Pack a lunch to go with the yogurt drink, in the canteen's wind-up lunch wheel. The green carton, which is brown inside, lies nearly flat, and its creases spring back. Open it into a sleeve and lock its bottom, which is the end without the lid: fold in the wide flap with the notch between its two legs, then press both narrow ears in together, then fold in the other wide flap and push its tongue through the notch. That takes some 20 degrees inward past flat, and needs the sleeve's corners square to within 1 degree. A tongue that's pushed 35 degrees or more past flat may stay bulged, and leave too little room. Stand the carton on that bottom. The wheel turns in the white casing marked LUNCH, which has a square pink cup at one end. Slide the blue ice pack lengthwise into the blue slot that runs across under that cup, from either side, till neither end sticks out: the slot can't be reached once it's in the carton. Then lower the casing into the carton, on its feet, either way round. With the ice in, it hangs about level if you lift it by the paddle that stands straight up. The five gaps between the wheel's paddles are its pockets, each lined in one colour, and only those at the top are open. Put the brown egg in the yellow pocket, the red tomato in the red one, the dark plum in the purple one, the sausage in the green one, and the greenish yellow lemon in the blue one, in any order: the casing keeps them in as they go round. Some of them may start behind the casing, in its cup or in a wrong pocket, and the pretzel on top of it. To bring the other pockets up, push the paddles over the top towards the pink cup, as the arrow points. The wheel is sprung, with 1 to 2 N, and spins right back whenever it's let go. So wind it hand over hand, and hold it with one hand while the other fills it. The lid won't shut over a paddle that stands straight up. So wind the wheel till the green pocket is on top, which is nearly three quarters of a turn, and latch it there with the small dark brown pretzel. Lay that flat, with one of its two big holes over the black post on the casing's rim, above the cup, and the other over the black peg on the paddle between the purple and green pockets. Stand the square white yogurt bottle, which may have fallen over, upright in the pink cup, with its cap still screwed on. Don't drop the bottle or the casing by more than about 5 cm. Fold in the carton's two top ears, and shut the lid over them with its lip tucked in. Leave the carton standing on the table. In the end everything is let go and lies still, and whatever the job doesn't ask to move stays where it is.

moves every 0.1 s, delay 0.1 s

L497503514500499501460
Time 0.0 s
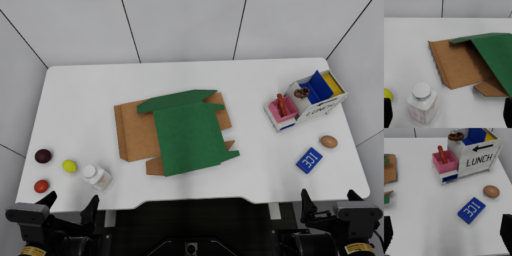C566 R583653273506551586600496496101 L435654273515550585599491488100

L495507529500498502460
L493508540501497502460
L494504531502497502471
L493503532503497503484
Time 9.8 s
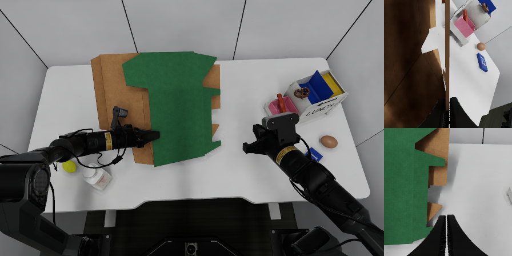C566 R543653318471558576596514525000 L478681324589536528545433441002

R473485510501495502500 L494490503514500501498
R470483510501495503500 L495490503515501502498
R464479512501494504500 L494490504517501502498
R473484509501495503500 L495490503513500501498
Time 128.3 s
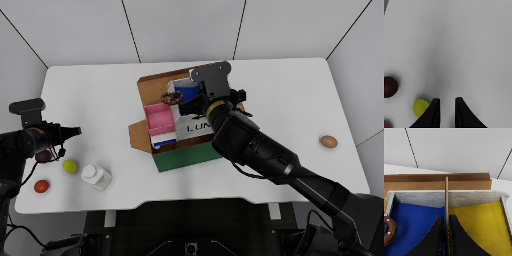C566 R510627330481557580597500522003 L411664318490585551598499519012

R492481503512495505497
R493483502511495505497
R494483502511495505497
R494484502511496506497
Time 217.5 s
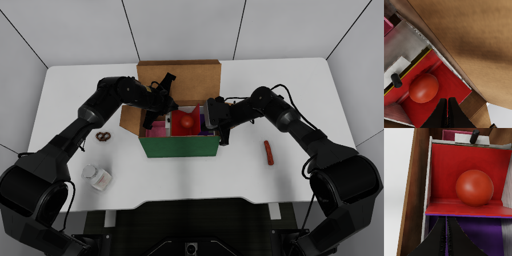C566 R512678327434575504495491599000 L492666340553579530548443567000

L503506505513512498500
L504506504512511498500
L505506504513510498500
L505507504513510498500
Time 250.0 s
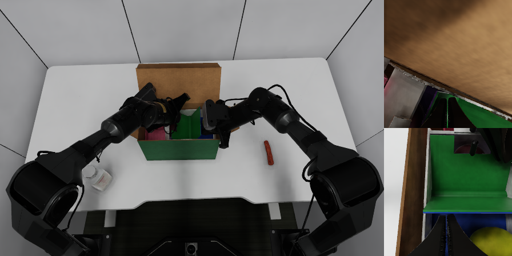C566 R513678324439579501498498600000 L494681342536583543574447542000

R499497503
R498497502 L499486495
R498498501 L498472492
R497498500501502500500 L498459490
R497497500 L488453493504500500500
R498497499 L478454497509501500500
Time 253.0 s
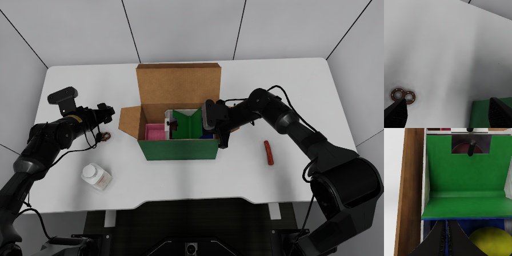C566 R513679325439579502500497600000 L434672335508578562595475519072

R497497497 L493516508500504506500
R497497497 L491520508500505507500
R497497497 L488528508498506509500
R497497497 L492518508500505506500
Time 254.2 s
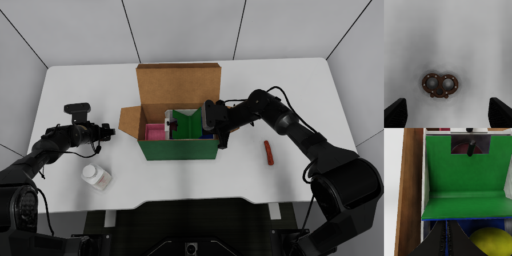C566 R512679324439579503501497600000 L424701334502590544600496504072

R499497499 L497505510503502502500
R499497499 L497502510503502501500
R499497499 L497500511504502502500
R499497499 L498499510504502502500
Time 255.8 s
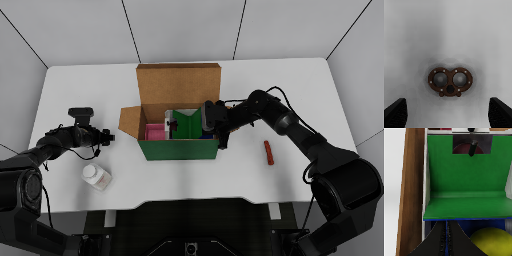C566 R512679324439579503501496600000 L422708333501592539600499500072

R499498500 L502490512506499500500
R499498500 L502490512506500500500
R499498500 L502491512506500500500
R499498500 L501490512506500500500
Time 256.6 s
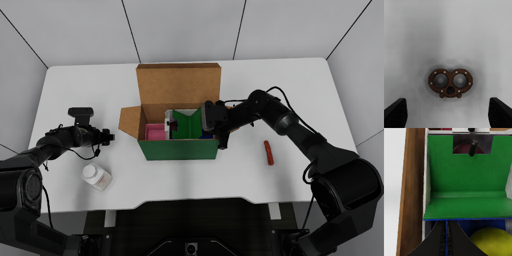C566 R512679324439579503500496600000 L421708333501592540600500499072

L502491511505499500500
L502491511505499500500
L501491511505500500500
L501491511505500500500
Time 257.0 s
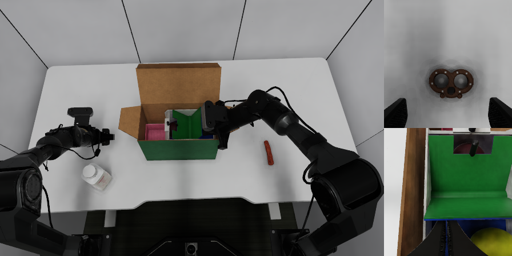C566 R512679324439579503500496600000 L421708333500592540600499501072

L502491511505500500500
L502491511505500500500
L502491511505500500500
L502491511505501500500
L502502516504501500500
L502514521503501500500
L502518523504500500500
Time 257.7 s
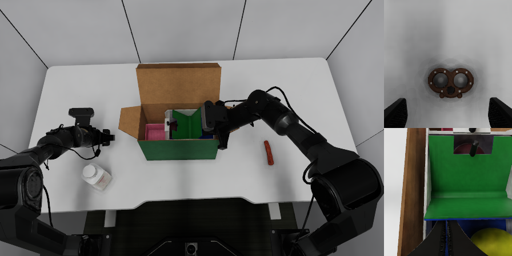C566 R512679324439579503500496600000 L421712334501593538600500499072

L501515524506500500500
L501509522507500500500
L502504521507500500500
L501497519507499500500
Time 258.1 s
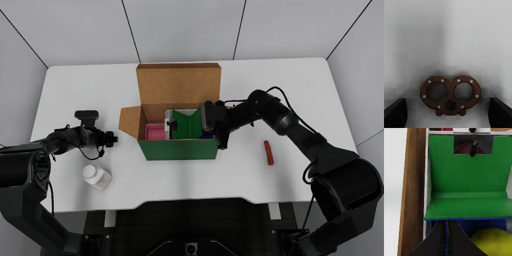C566 R512679324439579503500496600000 L422718337501592538600499498072

L501497515506499500500
L501497511504499500472
L501498510504499500472
L502498508503499499484
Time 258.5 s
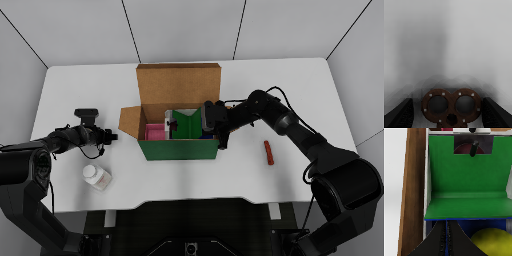C566 R512679324439579503500496600000 L421718338501591541600500498052

L503498508503499500493
L503498507503499500493
L503498507503498499493
L503498507
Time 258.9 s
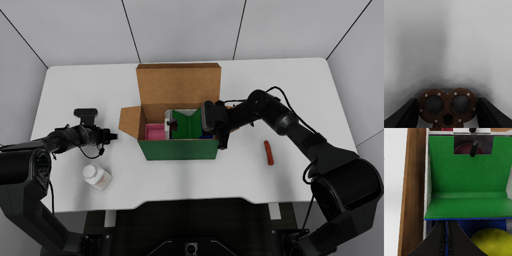C566 R512679324439579503500496600000 L421718339501591541600499500052

L503498507
L503483506
L502468506
L503456506
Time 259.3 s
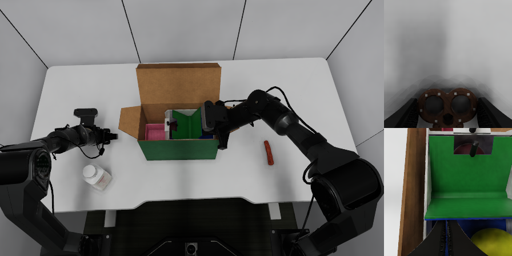C566 R512679324439579503500496600000 L421717337501592539600499500052

L505447506504500501490
L508444505506500501490
L511445502505500500490
L514446500505500500490
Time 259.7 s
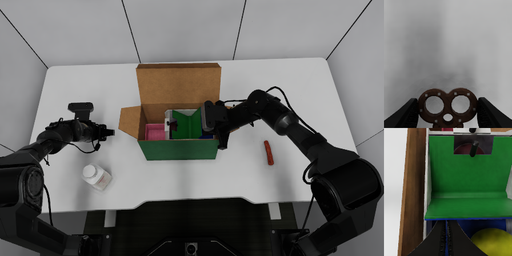C566 R512679324439579503500496600000 L422703336500592538600500500052

L515446499505500500490
L515446498505500500490
L514446498505500500490
L514445497506500499490
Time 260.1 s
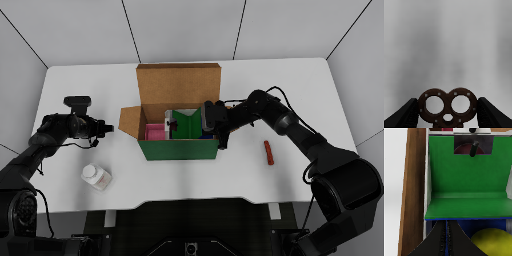C566 R512679324439579503500496600000 L426689333500593538600500501052

L515446496506500499490
L515446496505500499490
L515445495505500500490
L515445495505500500490
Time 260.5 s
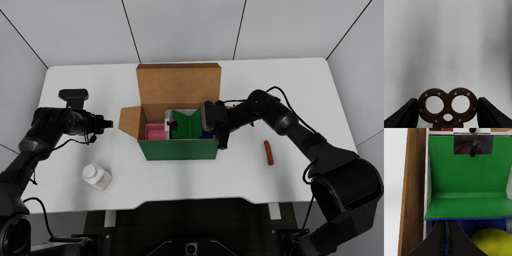C566 R512679324439579503500496600000 L429676330500592538600500501052

L518447495506500500490
L521448495505500499490
L523451495505500499490
L532463498505500499490
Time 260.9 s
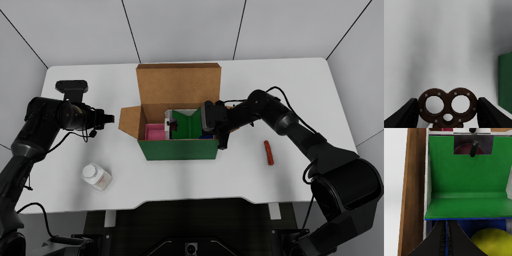C566 R512679324439579503500496600000 L435662327499593538600501500052

R499499500 L540476502506500498490
L543484505506499498490
R498499499 L544493508505499498490
R498500499 L544498510504499498490
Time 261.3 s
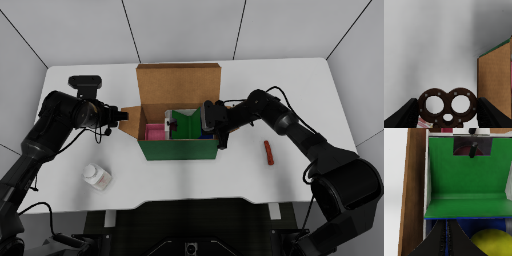C566 R512678324439579503500496600000 L447659327499592539600501500052

R498500499 L545501511504499498490
L546502511505499498490
L547501511505499498490
L547501512506500497490
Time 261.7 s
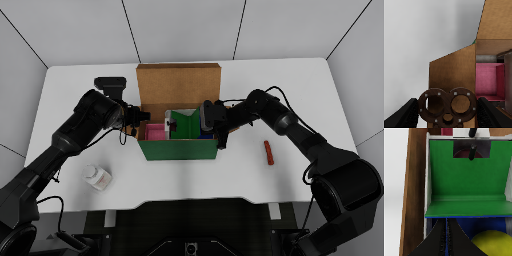C566 R511678324439579503500496600000 L460664328496592538600503502052

L548501512506500496490
L548502511506500496490
L547502510506500496490
L536498509505501496490
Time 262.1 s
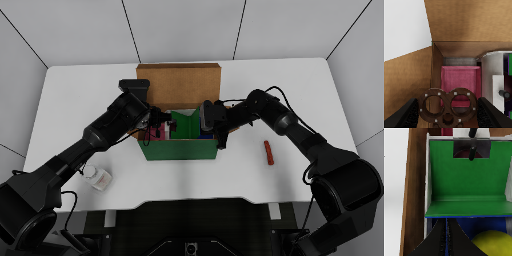C566 R511678324439579503500496600000 L472669330495592538600504502052

L531497508505501495490
L529496507505501495490
L528496507506501495490
L527496506506501496490
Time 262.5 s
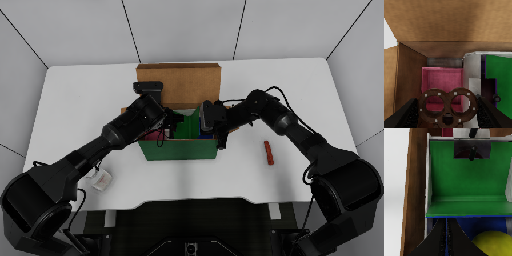C566 R511678324439579503500496600000 L479673331495592538600504503052

L524494506506501496490
L522493506505501495490
L520492506505501495490
L520491506505501495490
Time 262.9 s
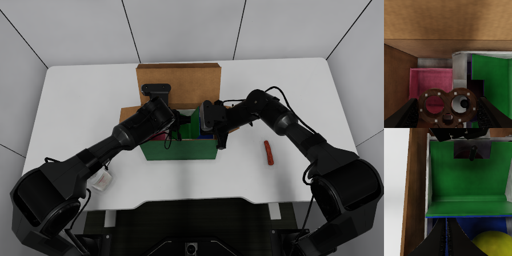C566 R511678324439579503500496600000 L482675331494592538600505503052

L520491505505501495490
L520492505505501495490
L517490505505502495490
L516489505505502495490
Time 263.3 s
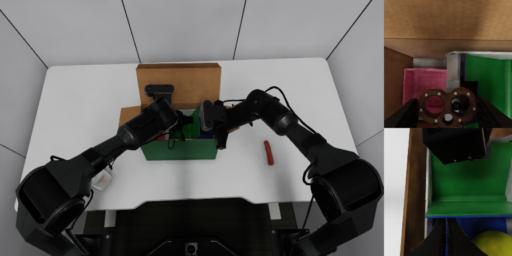C566 R511678324439579503500496600000 L484676331494592538600505504052

L516488504505502495490
L516488504505502495490
L516488504505502495490
L516488505505502495490
L516488505505502495490
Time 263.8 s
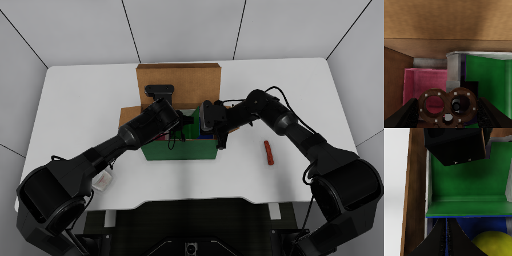C566 R511678324439579503500496600000 L484676331493592539600506504052

L516489504504502494490
L516489504505503494490
L515489504505503494490
L516489504505503494490
L516489504505503494490
L516489504505503494490
L516489504505503494490
L516489504505503494490
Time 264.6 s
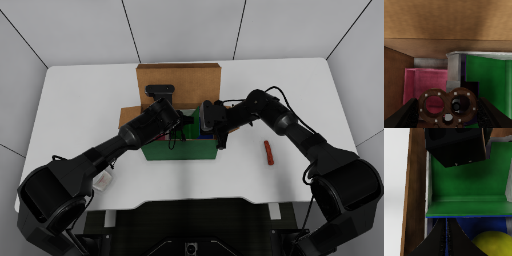C566 R511678324439579503500496600000 L484676331493592539600506504052

L514490504504502495490
L512491503503502495490
L510493501502501496490
L507495500501501497490
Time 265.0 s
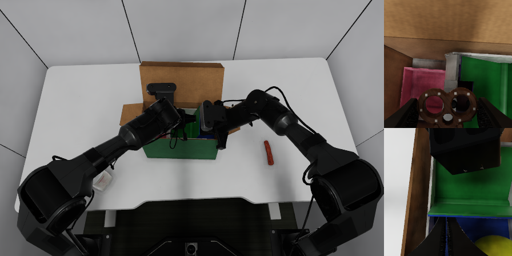C566 R511678324439579503500496600000 L488674333498590543600501501052

L499499498
L492501497498498502490
L490502497497497502490
L490502497497497502490
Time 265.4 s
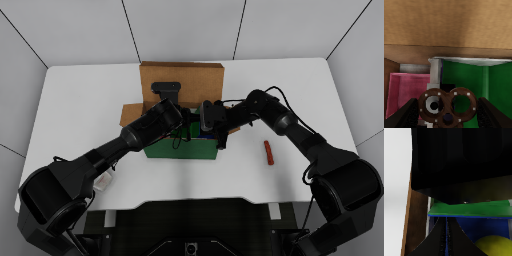C566 R511678324439579503500496600000 L490673333501589545600499500052

L490502497497497502490
L490502497497497502490
R501500500500502500500 L492502497497498502490
R502501500500503500500 L493502498497500502490
R503500501500504500500 L494502498497501502490
R503499502501505500500 L495503498497502503490
R502498502501504501500 L495503498497502503490
R501498502 L495504498497502503490
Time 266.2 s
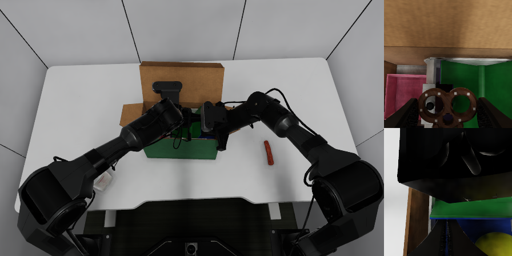C566 R512679323439579505504497600000 L491672334503589545600498497052

R501497502 L494505497497501503490
R500497502 L493506497497500503490
R500497502 L492506497497499503490
R500497502 L491506497497499503490
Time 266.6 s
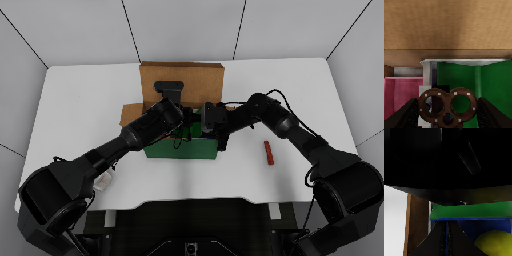C566 R512679323440580505504497600000 L492672334504589545600498495052

R500497502 L491506497497499504490
R500497502 L491506497496499504490
R500497502 L490507496496498504490
R500497502 L489507497496498504490
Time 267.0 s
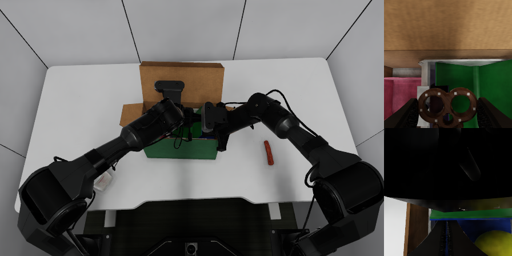C566 R512679323439579505505497600000 L493672334505589546600498494052

R500497502 L489507497496498504490
R500497502 L489507496496498504490
R500497502 L489507496496498504490
R500498502 L489507497496498504490
R500498502 L489507497496498504490
R500498502 L489507496496498504490
R500498502 L489507496496498504490
R500498502 L489506497496498504490
R500498502 L489506496496498504490
R500498502 L489507496496498504490
R500498501 L489507496496498504490
R500498501 L489507496496498504490
L489507496496498504490
